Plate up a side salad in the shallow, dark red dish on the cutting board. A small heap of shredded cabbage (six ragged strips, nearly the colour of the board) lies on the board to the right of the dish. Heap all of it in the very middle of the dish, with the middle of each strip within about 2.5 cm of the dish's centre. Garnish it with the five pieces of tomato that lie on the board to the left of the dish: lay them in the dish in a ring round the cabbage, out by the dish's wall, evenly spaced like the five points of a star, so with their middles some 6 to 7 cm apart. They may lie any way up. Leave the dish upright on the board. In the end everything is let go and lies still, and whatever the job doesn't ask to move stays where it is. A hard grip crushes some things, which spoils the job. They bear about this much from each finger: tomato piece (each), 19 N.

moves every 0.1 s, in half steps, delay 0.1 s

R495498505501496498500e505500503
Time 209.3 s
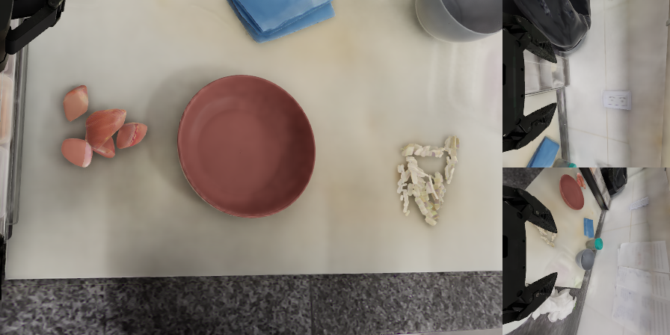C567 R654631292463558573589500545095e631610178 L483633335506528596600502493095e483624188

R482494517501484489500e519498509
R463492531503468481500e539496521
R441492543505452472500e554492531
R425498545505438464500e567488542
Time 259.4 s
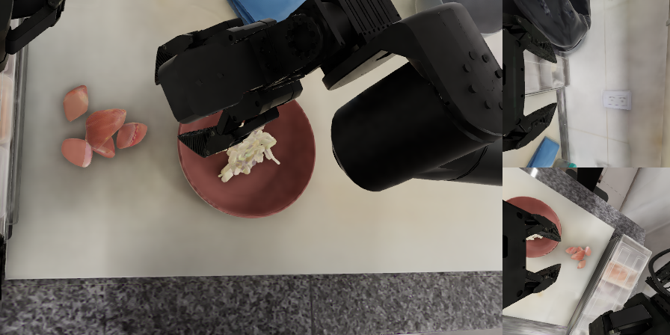C567 R529655295468595497455487588059e625601272 L483633335506528596600502493095e483624188

hold
hold
hold
L500500500500500500460
L500500500500500500460
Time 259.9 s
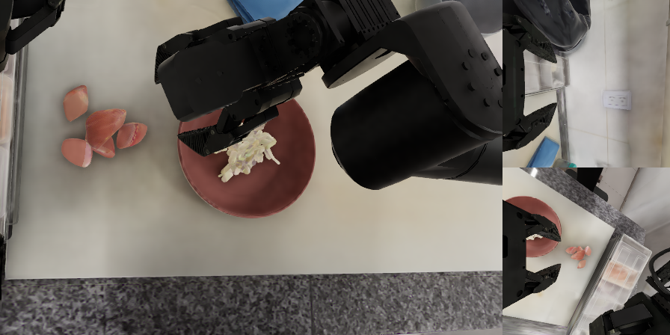C567 R529655295468595497455487588059e625601272 L483633335506528596600502493093e483624188

L500500500500500500460
L500500500500500500460
L500500500500500500460
L500500500500500500460
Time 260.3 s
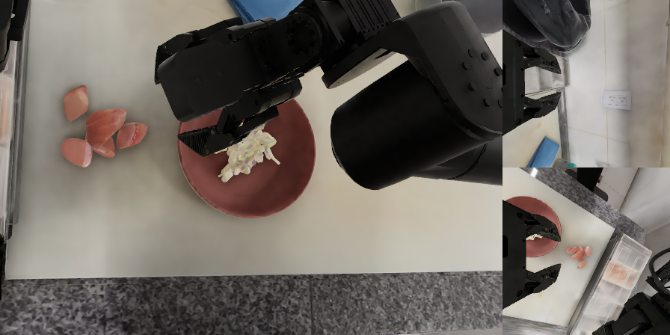C567 R529655295468595497455487588059e625601272 L483633335506528596600502493044e483624188

L500500500500500500469
L500500500500500500483
L500500500500500500493
hold
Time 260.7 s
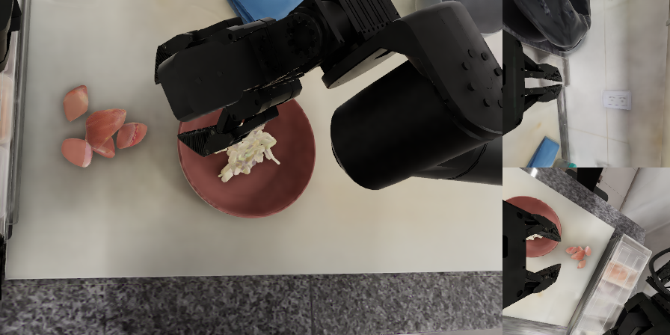C567 R529655295468595497455487588059e625601272 L483633335506528596600502493007e483624188

hold
hold
hold
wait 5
R492504500502490499489
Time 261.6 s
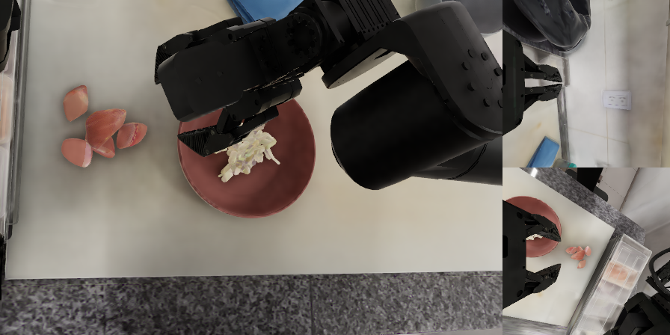C567 R529655295468595497455487588059e625601272 L483633335506528596600502493004e483624188

R484506502505478496489
R472512510508460492491
R462514514511446489500
R458514520516442489500
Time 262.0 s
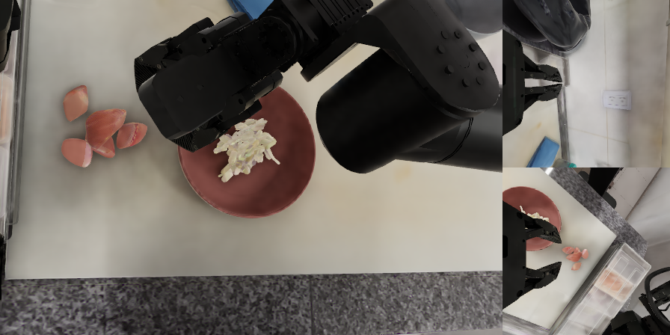C567 R525658295472596494436486576050e621598275 L483633335506528596600502493004e483624188

R454514521516440489500
R452516521518438491500
R450514522519438495500
R453514519520440497500
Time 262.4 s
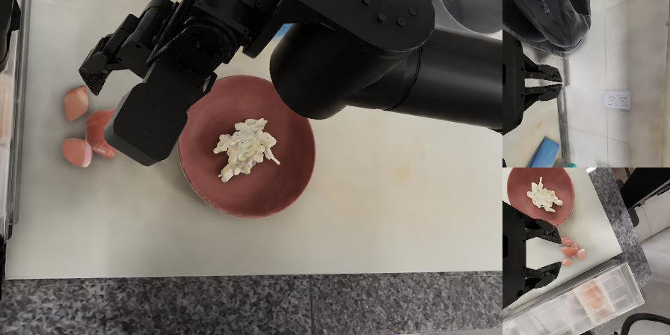C567 R515662297481598494409485538049e611592282 L483633335506528596600502493004e483624188

R454514521518442497500
R465510518514456498500e451480509
R476506517512470499500e464488504
R486504508506486500500
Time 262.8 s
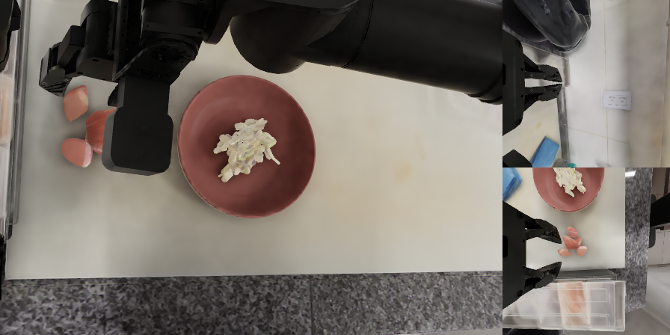C567 R508664300484599498401484501049e602586285 L483633335506528596600502493004e483624188

R493500506
R499498504
hold
hold
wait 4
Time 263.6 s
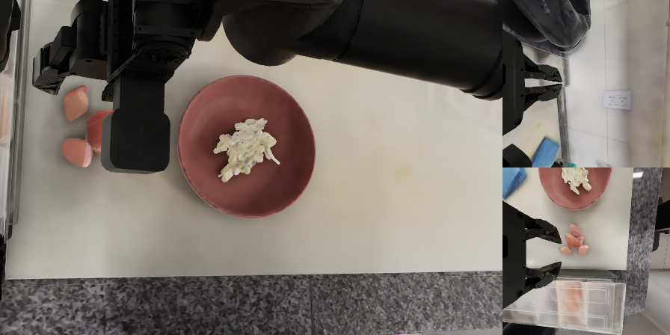C567 R506665300484599499401484497049e600586286 L483633335506528596600502493004e483624188

R500520500
R500538500
R503546497
R501544496
R501534496
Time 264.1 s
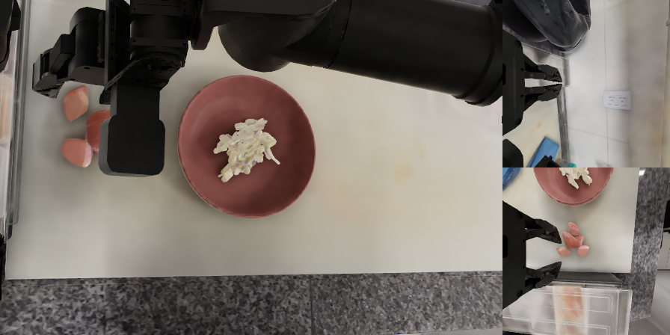C567 R506671301484599500401484496049e599587285 L483633335506528596600502493004e483624188

R501526496
R499514496498500501495
R501506496498500501495
R501502496500500500490
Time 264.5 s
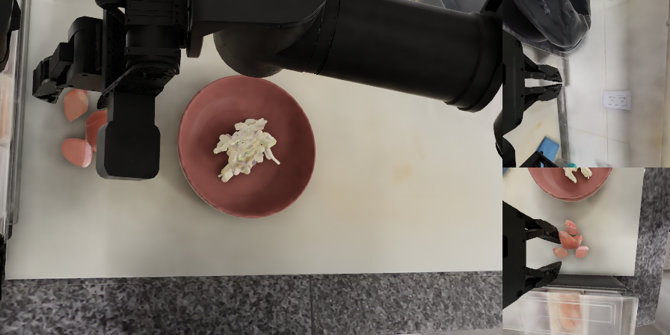C567 R506675301484599499401484497047e598589284 L483633335506528596600502493004e483624188

R501502498499500498490
R501502498499500498490
R501502498498500501490
R499502498498500501490
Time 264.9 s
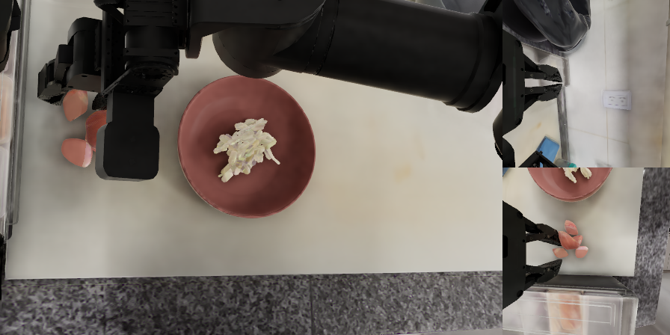C567 R506675301484599499401484496036e598589284 L483633335506528596600502493004e483624188

R499502498500500500490
R502502499500500500490
R501502498500500500490
R499502498500500500490
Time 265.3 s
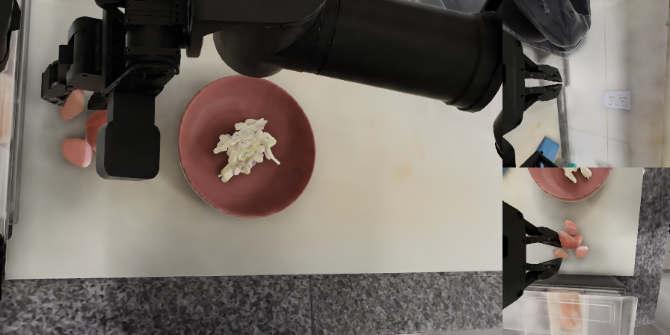C567 R506675301484599499401484496028e598589284 L483633335506528596600502493004e483624188

R499502498500500500490
R499504498500500500490
R499504498500500500495
R499502498500500500495
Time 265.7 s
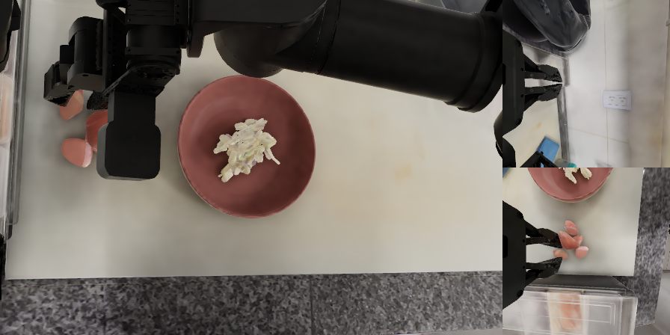C567 R506675301484599499401484497025e598589284 L483633335506528596600502493004e483624188

R499490498500500500495
R499478498500500500505
R498452499
R499432502500500500505
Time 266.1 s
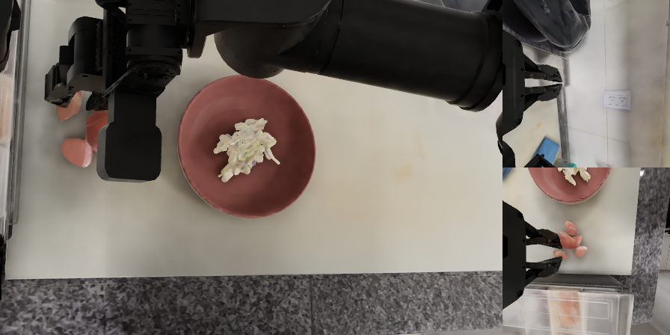C567 R506672300484599499401484497022e598588284 L483633335506528596600502493004e483624188

R498434507
R498446507501500502505e510492506
R500470506e504500501
R499490502500500500505
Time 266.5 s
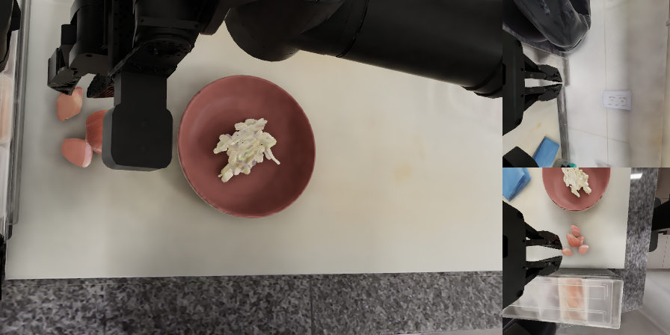C567 R506661300484599499401484496017e600585286 L483633335506528596600502493004e483624188

hold
R500500500500500500505
hold
hold
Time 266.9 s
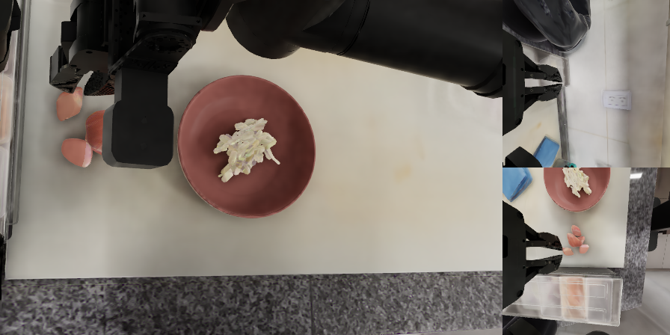C567 R506660300484599499401484496012e600585286 L483633335506528596600502493004e483624188

hold
hold
R503500497498510499540
R507500494495520497540
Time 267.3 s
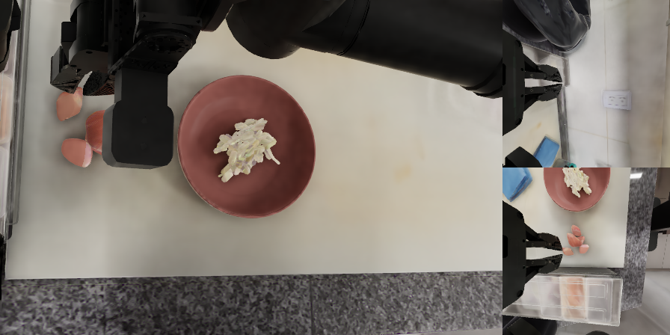C567 R506660301484599499401484498015e600586285 L483633335506528596600502493004e483624188

R508504485491538496539
R512506482486550494521
R513508474482556495510
R512506474482558496500
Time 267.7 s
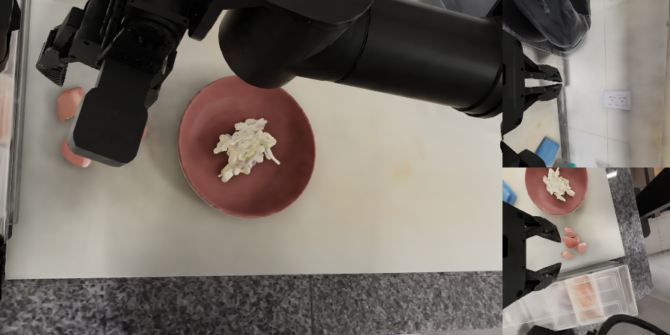C567 R509661299487599496405489529056e601591283 L483633335506528596600502493004e483624188

R509508473482558501500
R509508473482558503500
R512508474482556503500
R512508474482552503500e506520484
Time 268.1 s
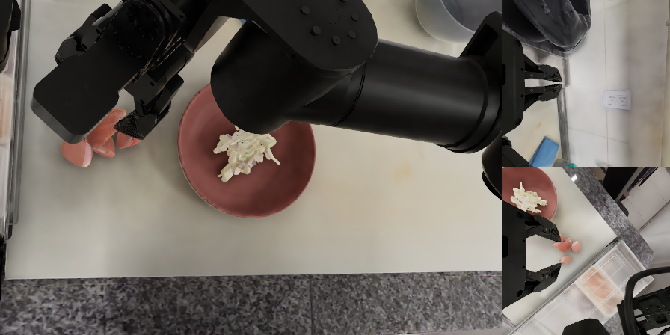C567 R511662295484598490426495567058e602597278 L483633335506528596600502493004e483624188

R509506481486540504500e508510492
R507502488493528504500
R504502493496514501500
R499502496
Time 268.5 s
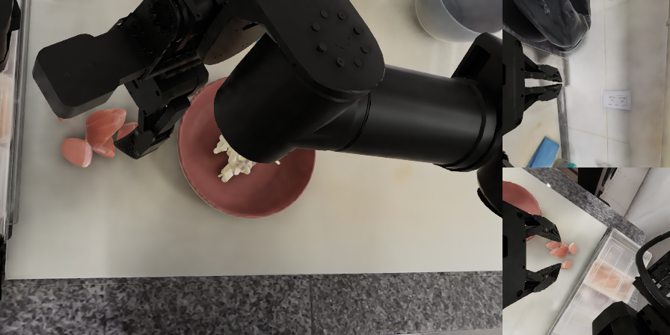C567 R513663292479597487446500584058e603600276 L483633335506528596600502493004e483624188

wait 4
R500502500
R502506499
R500508500
R500510500
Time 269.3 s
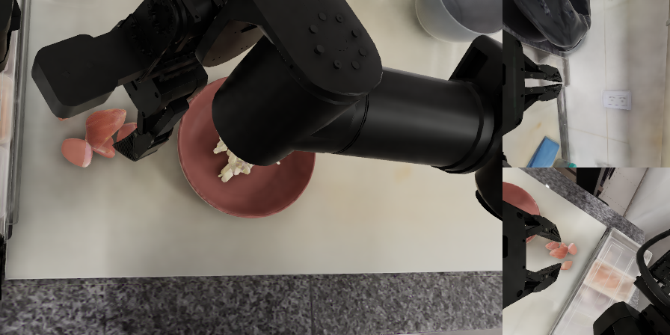C567 R513664292479597487447500585058e602601276 L483633335506528596600502493004e483624188

R500510500
R499510498e504494505
R499510498e504492507
R503506503
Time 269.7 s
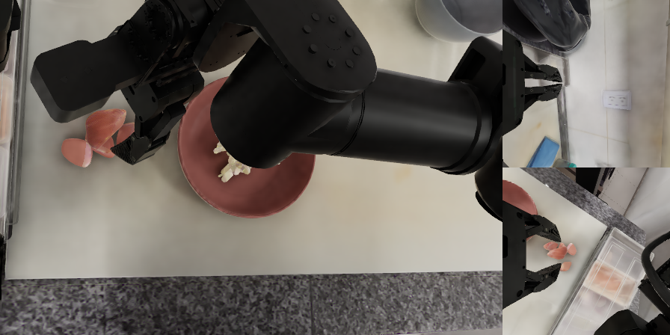C567 R513666292479597486447500585058e603601276 L483633335506528596600502493004e483624188

R503506503
R502508501
R502508501
R502508499
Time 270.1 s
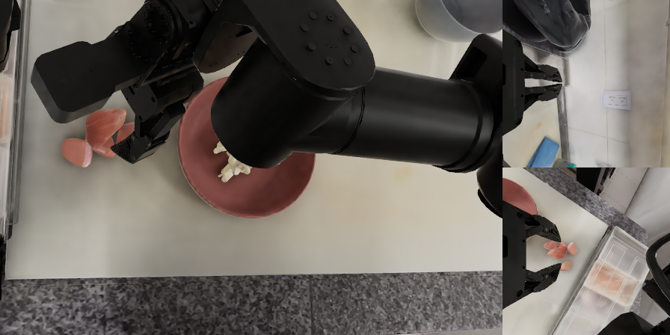C567 R513666292479597487447500585058e603600276 L483633335506528596600502493004e483624188

R502510499
R501510498
R501510498
R501510498
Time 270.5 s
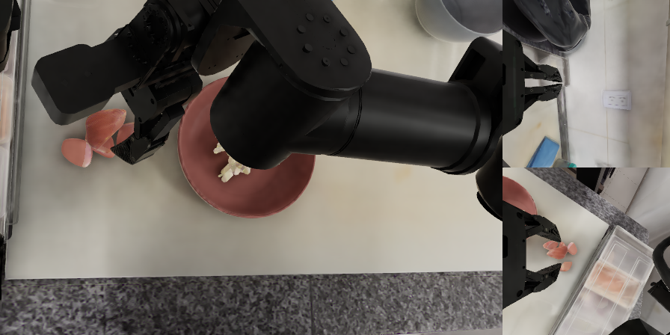C567 R513668292479597487447500585058e603601275 L483633335506528596600502493004e483624188

R502508499
R502508499
R502510499e504494505
R501510498e504494505
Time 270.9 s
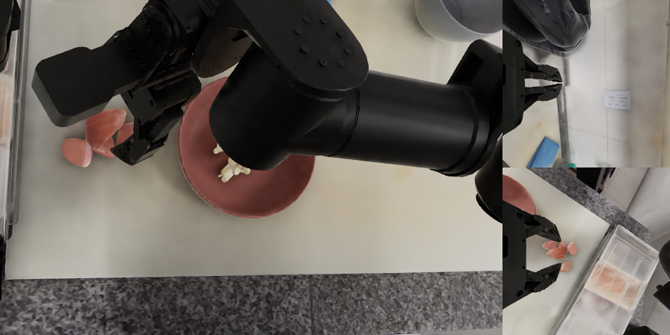C567 R513669292479597487447500585058e603601275 L483633335506528596600502493004e483624188

R503508503
R501506504
R501506502
R500506500
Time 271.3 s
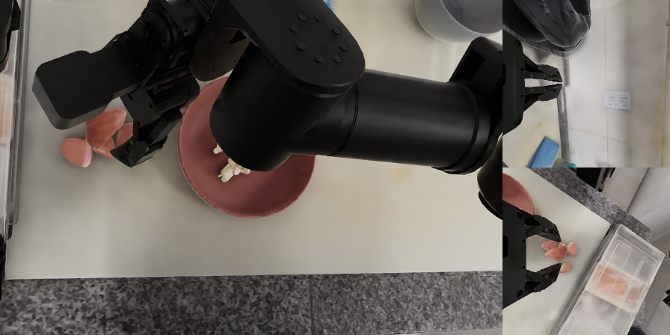C567 R513671292479597487447500585058e603601276 L483633335506528596600502493004e483624188

R499506498
R499504498
hold
hold
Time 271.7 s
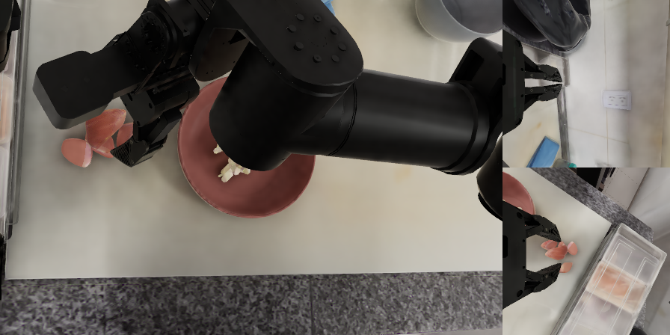C567 R513671292479597487447500585058e603601276 L483633335506528596600502493004e483624188

hold
R499500498501498502495
R499500498500500500495
R502500499498500501490
R500500500500500500490
R502500501500500500490
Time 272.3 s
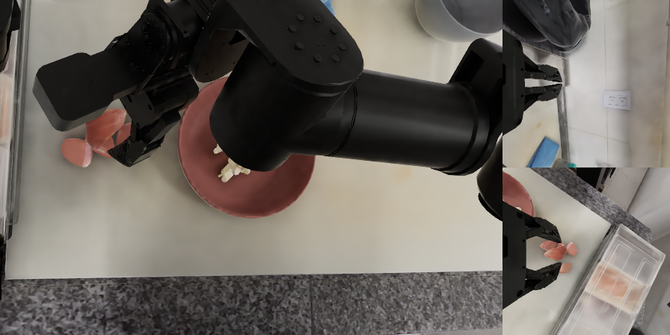C567 R513672292479597487447500585051e603601275 L483633335506528596600502493004e483624188

R500500500500500500490
R500500500500500500490
R500500500500500500490
R500500500500500500490
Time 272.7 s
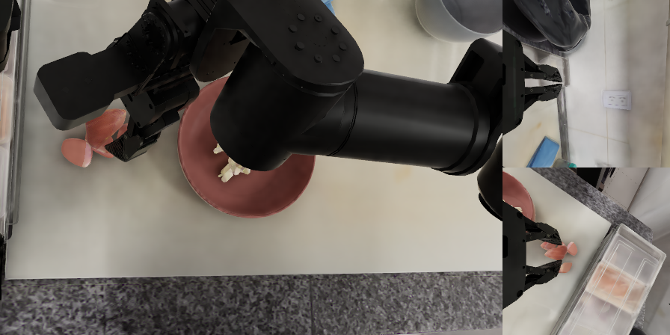C567 R513672292479597487447500585039e603601275 L483633335506528596600502493004e483624188

R500500500500500500490
R500500500500500500490
R500500500500500500490
R500500500500500500490
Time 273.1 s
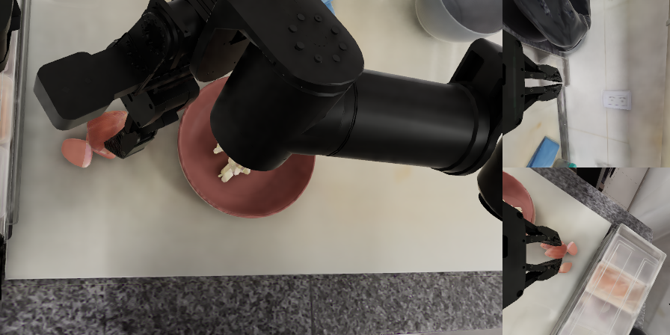C567 R513672292479597487447500585031e603601275 L483633335506528596600502493004e483624188

R500500500500500500495
R500500500500500500490
R500500500500500500495
R500500500500500500495
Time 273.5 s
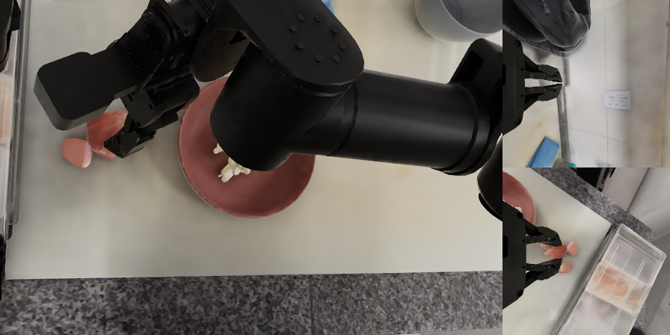C567 R513672292479597487447500585029e603601275 L483633335506528596600502493004e483624188

R500500500500500500495
R500500500500500500505
R500476500
R500454500
R497432505
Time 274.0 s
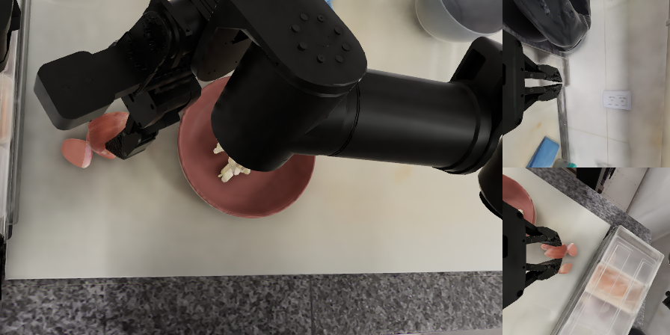C567 R513669291479597486447501585029e603600276 L483633335506528596600502493004e483624188

R498422507
R498448507
R498480509
R501498504
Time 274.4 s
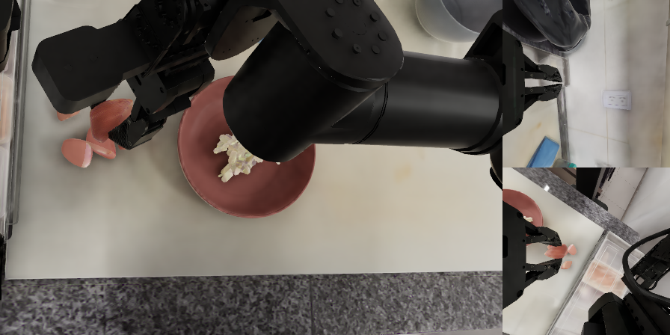C567 R513658291479597486447500585029e604596280 L483633335506528596600502493004e483624188

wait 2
R528496495502502499500
R556494487504504501500
R599494475508506500500
R629496465510508499500
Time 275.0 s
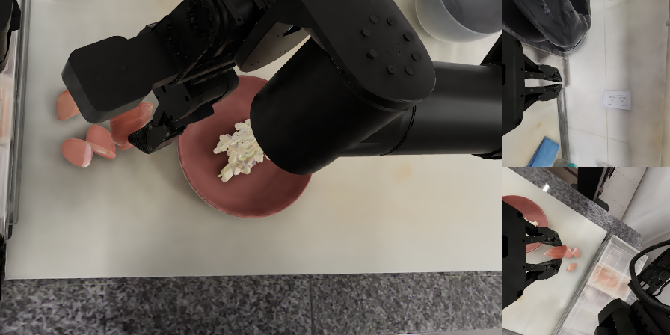C567 R521657290478597490449497586029e611596279 L483633335506528596600502493004e483624188

R644498459510508499500
R648502457508508500500
R644514459508508498500
R642524459508510498500
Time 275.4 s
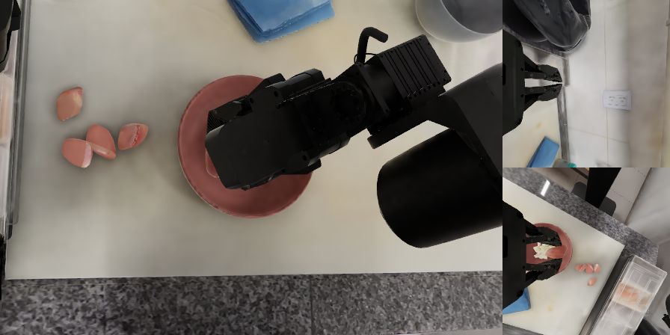C567 R548656283477597499453490588029e636595272 L483633335506528596600502493004e483624188

R589548469503506497500e583510417
R538570481e533528437
R509564487
R506544492
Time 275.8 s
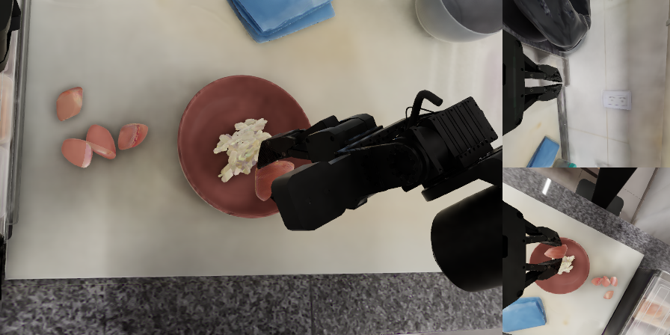C567 R562665279479598503456488589029e651596259 L483633335506528596600502493004e483624188

R501520498500502500514
R501508498500502500509
R499502498500500500506
hold
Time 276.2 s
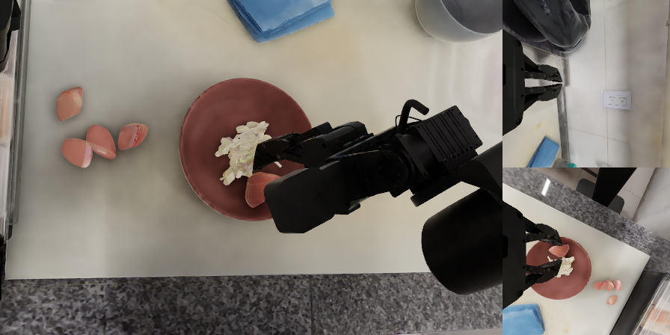C567 R562669279479598503457488589037e651598257 L483633335506528596600502493004e483624188

hold
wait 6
R500474500
R498450501
R457436518500490494511
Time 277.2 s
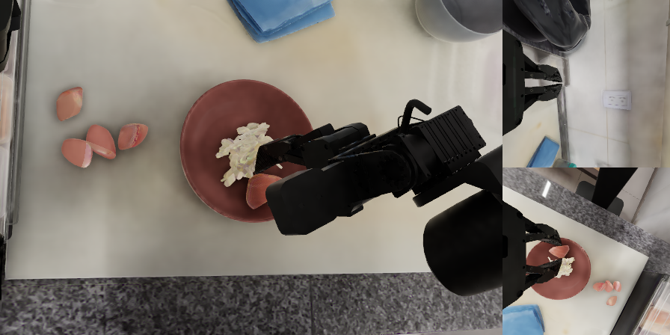C567 R563666278479598502457489589038e649597259 L483633335506528596600502493004e483624188

R418436533501478487511
R377458552506470486509
R366484557507468481500
R367508551505470480500
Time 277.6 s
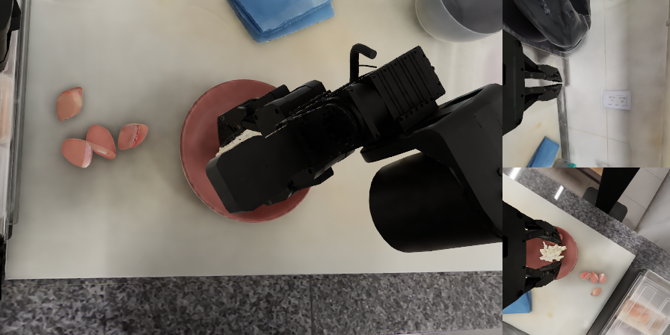C567 R547658283489599498443495582048e630594275 L483633335506528596600502493004e483624188

R369516550504474484500
R406528534504484491500
R435534522503494495500e429490507
R471524508e466490505
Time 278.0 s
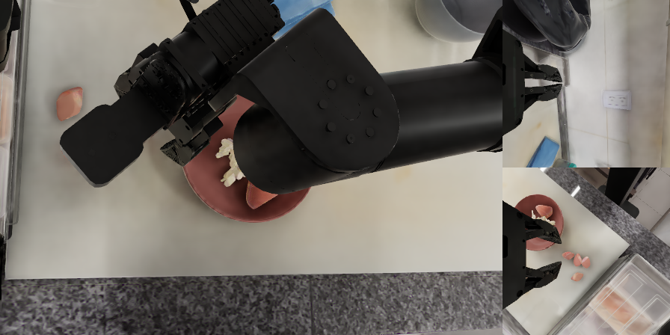C567 R525663291499600500431500572048e605592282 L483633335506528596600502493004e483624188

R489502507
R499496504
hold
hold
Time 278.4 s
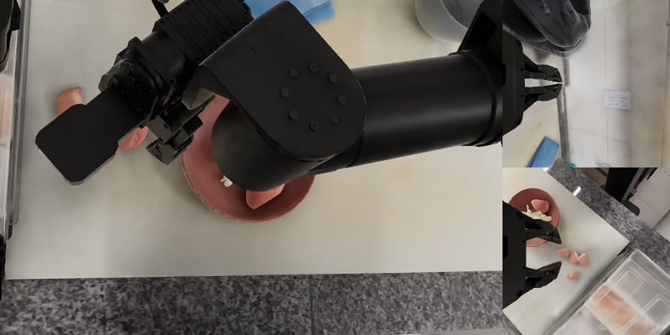C567 R523665292500600500430500572048e601591283 L483633335506528596600502493004e483624188

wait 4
R500520500
R500540500
R503550495
R502546493
R502534493
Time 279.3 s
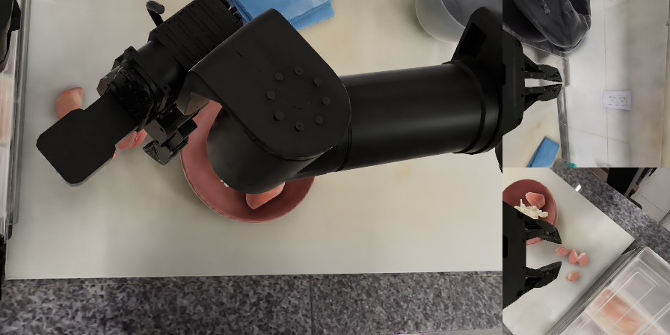C567 R523671293500600501431500572048e601593281 L483633335506528596600502493004e483624188

R500526494
R498514494498498501495
R499508496498498501495
R499502498500500500490
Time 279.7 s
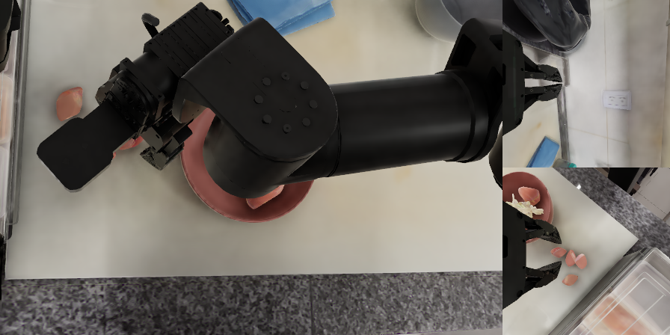C567 R523675292500600500430500571047e601595280 L483633335506528596600502493004e483624188

R502502499500502500490
R501502498500500500490
R499502498500500500490
R500500500500500500490
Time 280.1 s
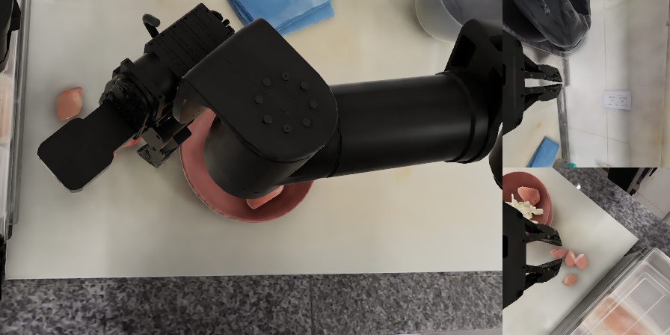C567 R523675292500600500430500572035e601595280 L483633335506528596600502493004e483624188

R500500500500500500490
R500500500500500500490
R500500500500500500490
R498500501500500500495
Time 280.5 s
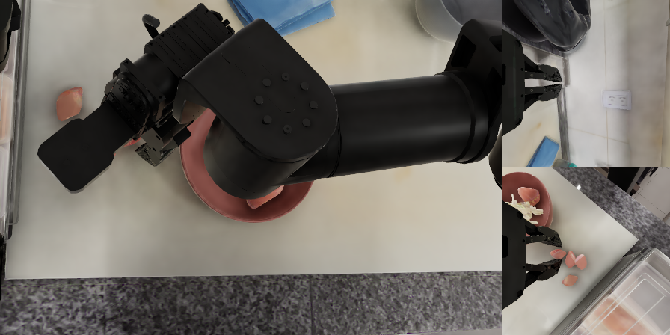C567 R523675292500600500430500572031e601595280 L483633335506528596600502493004e483624188

R498500501500500500495
R500488500500500500495
R500476500500500500505
R499448502
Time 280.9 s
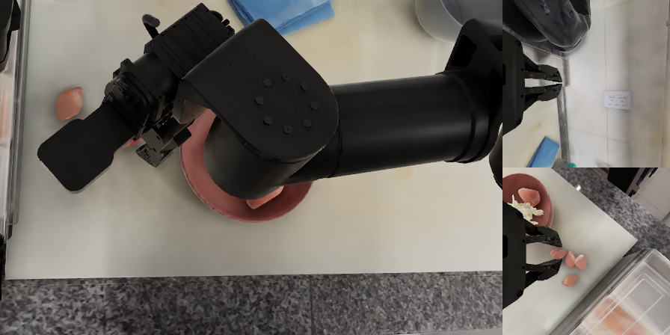C567 R523674291500600499430501572031e601595280 L483633335506528596600502493004e483624188

R500428506
R496432507
R498444507
R499468504
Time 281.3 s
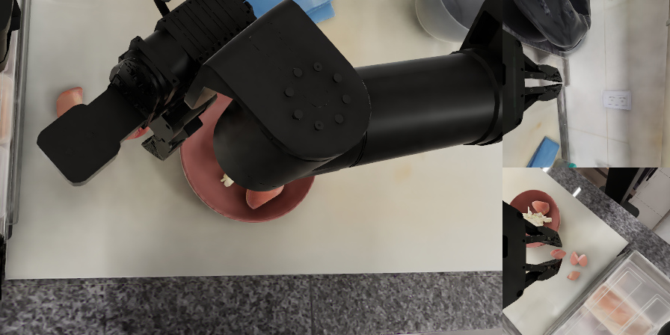C567 R523663291500600499430501572031e601590283 L483633335506528596600502493004e483624188

R500486506e501484510
hold
R501498504
hold
